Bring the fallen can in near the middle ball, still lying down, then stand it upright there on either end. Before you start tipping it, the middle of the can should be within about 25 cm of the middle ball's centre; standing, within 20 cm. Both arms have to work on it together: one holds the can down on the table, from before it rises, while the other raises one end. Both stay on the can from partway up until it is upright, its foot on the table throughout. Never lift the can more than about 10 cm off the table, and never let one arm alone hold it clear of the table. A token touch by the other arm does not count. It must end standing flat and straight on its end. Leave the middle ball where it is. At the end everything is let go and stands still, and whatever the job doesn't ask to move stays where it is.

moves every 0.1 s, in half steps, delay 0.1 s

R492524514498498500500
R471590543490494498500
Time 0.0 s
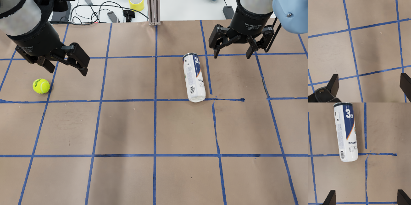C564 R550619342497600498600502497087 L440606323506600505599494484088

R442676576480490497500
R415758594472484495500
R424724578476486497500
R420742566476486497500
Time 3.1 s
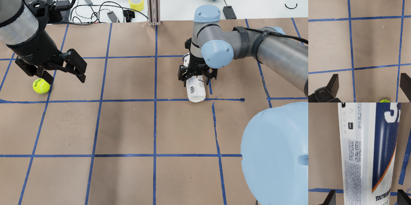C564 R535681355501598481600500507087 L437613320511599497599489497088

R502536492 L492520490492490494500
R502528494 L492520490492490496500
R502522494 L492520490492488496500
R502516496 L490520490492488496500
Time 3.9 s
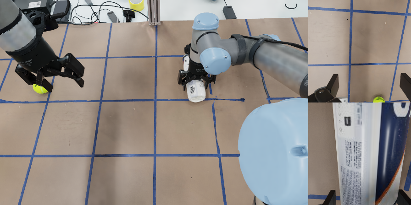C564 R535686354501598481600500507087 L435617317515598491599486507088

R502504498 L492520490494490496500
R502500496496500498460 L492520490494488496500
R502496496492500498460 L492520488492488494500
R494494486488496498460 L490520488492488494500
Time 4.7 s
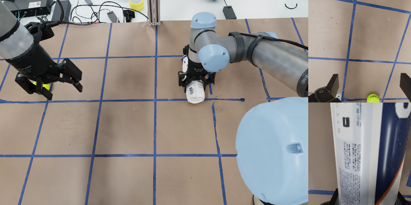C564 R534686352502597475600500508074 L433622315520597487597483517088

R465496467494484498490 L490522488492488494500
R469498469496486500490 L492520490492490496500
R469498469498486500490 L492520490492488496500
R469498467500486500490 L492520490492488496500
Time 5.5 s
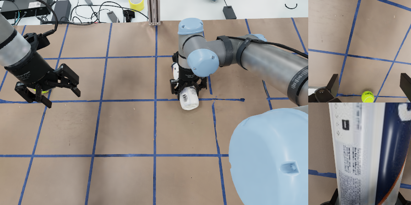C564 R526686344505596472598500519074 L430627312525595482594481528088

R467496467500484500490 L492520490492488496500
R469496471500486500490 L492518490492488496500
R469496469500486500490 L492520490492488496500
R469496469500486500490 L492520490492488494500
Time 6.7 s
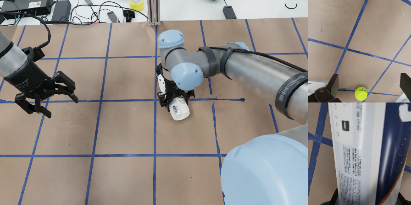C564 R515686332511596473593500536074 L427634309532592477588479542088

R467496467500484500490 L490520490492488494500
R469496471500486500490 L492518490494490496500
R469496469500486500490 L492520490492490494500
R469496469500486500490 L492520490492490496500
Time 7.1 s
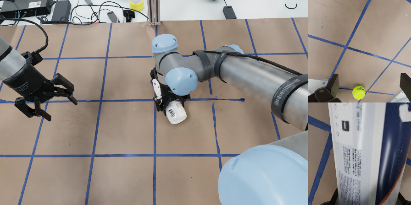C564 R511686329512595473591500541074 L426636307535590475586479547088

R467494467500486500490 L492520488492488496500
R469494471500486500490 L492520490492490496500
R467496471500486500490 L492520490492488496500
R467496469500486500490 L490520490492488494500
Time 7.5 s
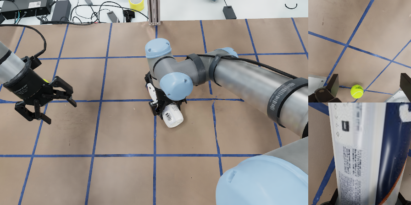C564 R507686325514595473589500546074 L425639306538589474584479551088

R467496467500484500490 L490520490492488494500
R469496471500486500490 L492518490492490496500
R469496469500486500490 L492518490492490496500
R469496469500486498490 L492520490492488496500
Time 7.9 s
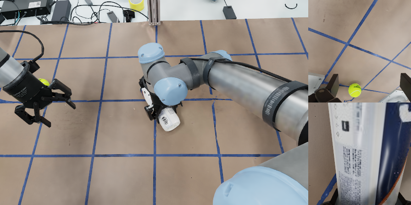C564 R503686321515595474586500551074 L424641305541587473581480555087

R467496467500486498490 L492520490492488496500
R469496471500486498490 L492518490492488496500
R469496469500486500490 L492518490492490496500
R469496469500486500490 L490520490492490494500
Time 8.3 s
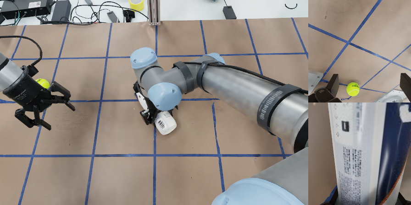C564 R500686318517595475583500556074 L423643304543586472578480560087

R467496467500484500490 L490520490492488494500
R469496471500486500490 L492520490494490496500
R469496469500486500490 L492520490492488496500
R467496469500486500490 L492520490492488496500
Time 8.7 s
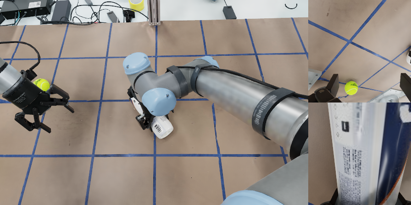C564 R496686314519595475579500561074 L422645303546584471575481563087

R467496467500484500490 L490520490492488496500
R469496471500486500490 L492518492494490496500
R469496469500486500490 L490518492492490496500
R467496469500486500490 L492520490492490496500
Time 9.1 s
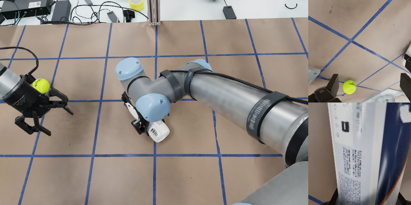C564 R492686310520595476576500565074 L421648301549582471572482567087

R467496467500486500490 L490520490492488494500
R469496471500486500490 L492518490492488496500
R469496469500486498490 L492518490492488494500
R469496469500486498490 L492520490492488496500
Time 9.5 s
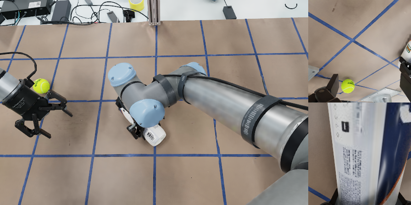C564 R488685306521595477572501569074 L420650300551581470568483571087

R467496467500484498490 L492520490492488494500
R469496471500486500490 L492520490492490496500
R467498471500486500490 L492520492494490496500
R467498469500486500490 L490520492492490496500
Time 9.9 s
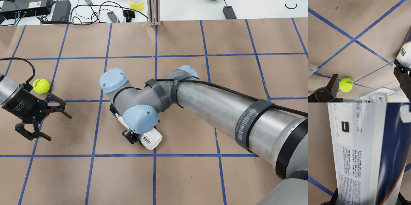C564 R485685303523595478568500573074 L419652299554578470565484575087

R467500469500484500490 L490520490492488496500
R469498471500486500490 L490518492492488496500
R469498471500486498490 L490518492492488496500
R467498469500486498490 L492520492492488496500
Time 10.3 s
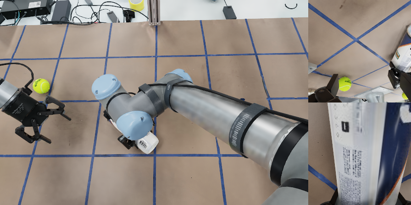C564 R481685299524595480564500577074 L418655298557577470561485578087

R467498467500486498490 L490520490492488496500
R469500471500486500490 L492518492494490496500
R469500469500486500490 L492520490494490496500
R467500469500486500490 L492520490494490494500
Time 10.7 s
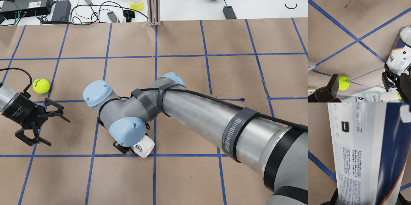C564 R477685295526595481559500581074 L417657297559575470557487581087

R465498469500484500490 L490520490492488494500
R467498471500486500490 L490518492492490496500
R467498471500486498490 L490518492492488496500
R467498469500486498490 L492520492492488496500
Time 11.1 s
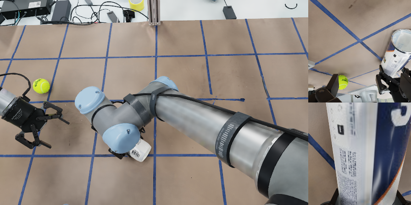C564 R473685292527595483554500584073 L416659296562573470553488584087

R467500467500486498490 L492520490492488496500
R469500469500486500490 L492520492494490496500
R469500469500486500490 L492520492494490496500
R467500469500486500490 L490520492492490496500
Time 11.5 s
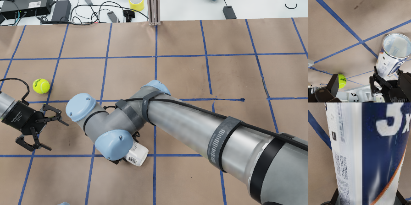C564 R470685288528595484550500587073 L415661294565571471549490586087

R465500467500484500490 L490520490492488496500
R467500469500486500490 L490518492492488496500
R469498469498486498490 L492518492492488496500
R471498469498486498490 L492518492494490496500
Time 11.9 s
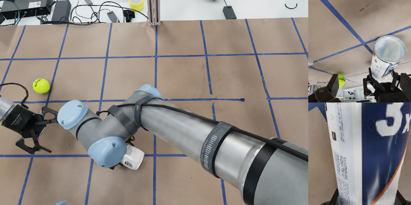C564 R466685284529595486545500590073 L414664293567569472545492589087

R471498471498486498490 L492518492494490496500
R473500473500488500490 L492516492494490496500
R475500477500490500490 L492514494494492496500
R477500479500490500490 L494514494494492496500
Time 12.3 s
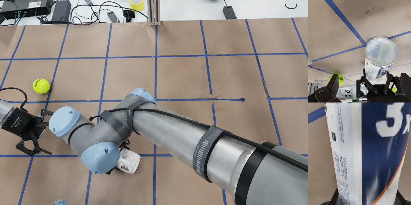C564 R462685281530594487540500592073 L413666292569567473541494591087

R477500481500490500490 L494512494496492496500
R479498481500492500490 L494512494496494498500
R481498483500492500490 L494510496496494498500
R483498482500492498490 L496510496496494498500
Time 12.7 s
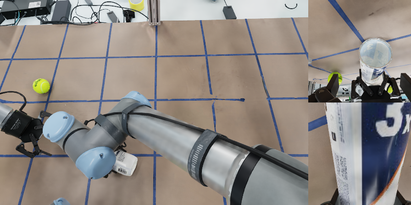C564 R460685279531594488536500593073 L412667292571565473539496592087

R486500484500494498490 L496510496496494498500
R486500486500494498490 L496508498
R488500488 L496508498
R488500490500494500490 L496506498
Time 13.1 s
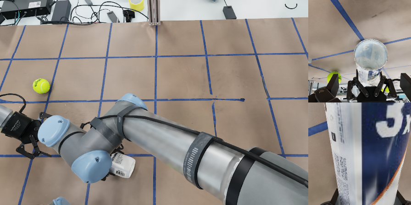C564 R458685277531594489534500594073 L412668291572564474537497593087

R490498490 L496506498498496498500
R492498492 L498504498
R494500494 L498506498
R494500494 L498506498498496498500
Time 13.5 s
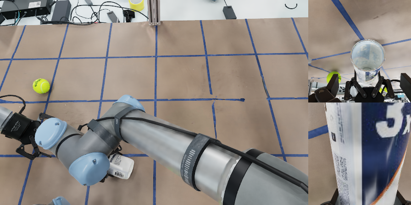C564 R457685276532594489532500595073 L411669291573564474536497593087

R496500496 L498506498
R496502496500498498490 L496506498498496500500
R496502496 L496508498496496500500
R496502496 L496506498
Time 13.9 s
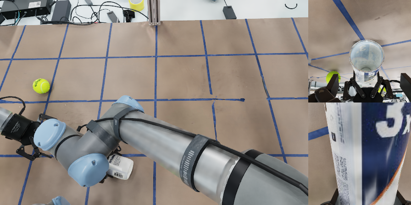C564 R457685275532594490532500595073 L411669290573563475534498594087

R498504496 L496506498496496498500
R498506496 L496506498
R498506496 L496508496
R498508496 L496508496498496498500
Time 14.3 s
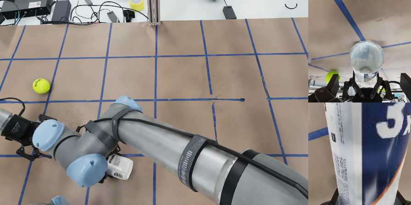C564 R456685275532594490531499595073 L411670290574563475533499594087

R498510496 L496508496
R498510496 L496506498498496498500
R498510496 L498506498
R498510496
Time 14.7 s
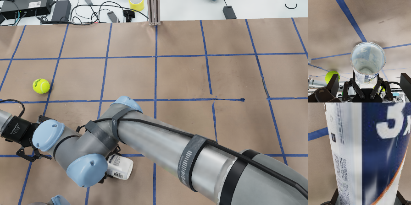C564 R456685275532594490531499595073 L410671290575562475532500595087

R498510496
R498510496
R498510496
R498510496
R498508496
R498508496
R498508496
R498508496
R498508496
R498508496
R498508496
R498508496
R498508496
R500506498 L510506498
R500504498 L520512495
R500502500 L528518493
L530520493
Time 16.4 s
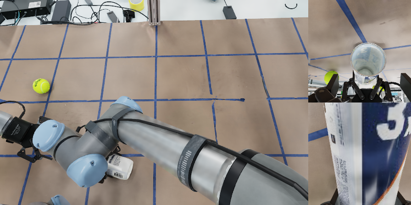C564 R456686275532594490531499595074 L411672289575561476531500595087

L532522493
L536522493
L538524493
L534520493
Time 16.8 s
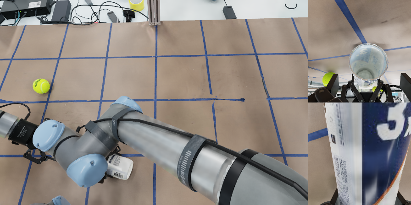C564 R456686275532594490531499595074 L415675288575561476531500595087

L536522491
L536524491
L538526489
L534524491
